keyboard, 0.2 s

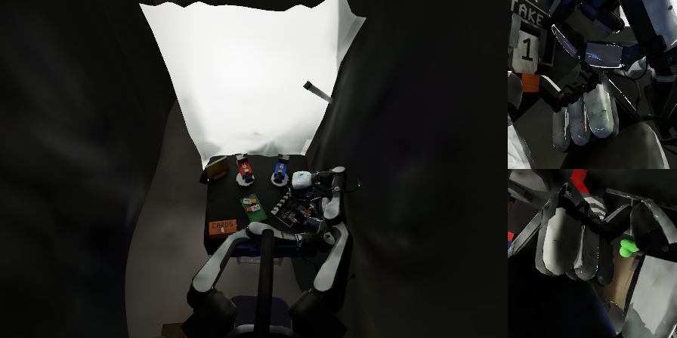R 202 1167 582, -23 76 -60, 95 4 -31, 0, tips 35 81 60, 34 57 66, 21 72 4, 37 72 -9, 51 70 -22. L 244 1161 507, -25 96 16, 55 1 84, 19, tips 28 -94 80, 26 -49 82, 14 -73 20, 29 -74 7, 44 -78 -6. Camera 1182, -1 84 54, 100 1 0

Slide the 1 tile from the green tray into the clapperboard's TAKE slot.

L> a3 f1 w3 x19
